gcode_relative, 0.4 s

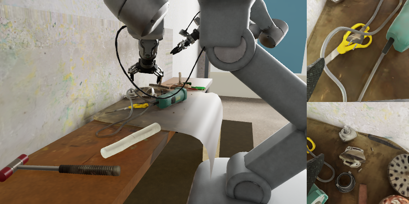R 298 -449 247, 74 31 -60, 39 -92 0, 100. L 321 -71 140, 30 -59 -75, -94 -34 -10, 100. Camera -55 929 325, 31 -92 -25, -95 -32 0

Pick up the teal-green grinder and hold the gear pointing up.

T2 G91 G1 X-20.9 Y-52.0 Z-0.6 A2.0 B1.0 C-10.2 S100.4
